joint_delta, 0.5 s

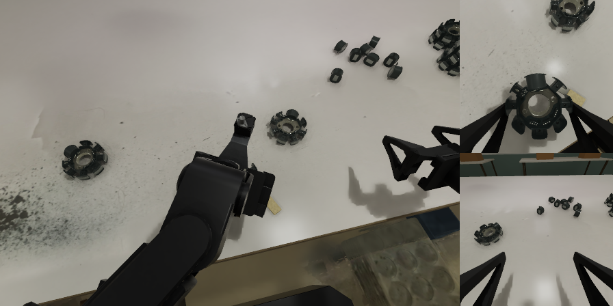R joints 2 5 -1 -112 -5 -1 42, 441 -226 112, 93 1 -38, 0 -100 0, 99. L joints 37 -31 -58 101 45 23 -70, 446 103 62, 37 -24 -89, -53 -85 1, 85. Camera 292 147 460, 47 -11 -88, -21 -98 1

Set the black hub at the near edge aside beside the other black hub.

L527596454456475506475486
